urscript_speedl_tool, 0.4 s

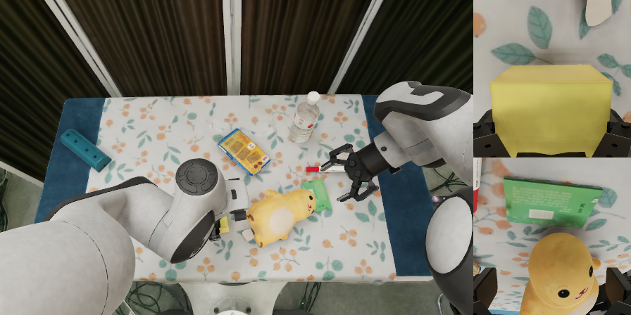R 244 776 245, -66 69 -28, 37 -2 -93, 85. L -74 784 156, -1 100 -1, 17 -1 -99, 65. Camera 868, -2 92 39, 100 2 0

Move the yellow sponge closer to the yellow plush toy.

speedl(in_tool([-0.021, 0.009, 0.026, -0.05, -0.11, -0.08]), a=5) # right
rq_move(1) # right
speedl(in_tool([0.028, 0.026, 0.046, -0.01, 0.02, -0.10]), a=5) # left
rq_move(134) # left
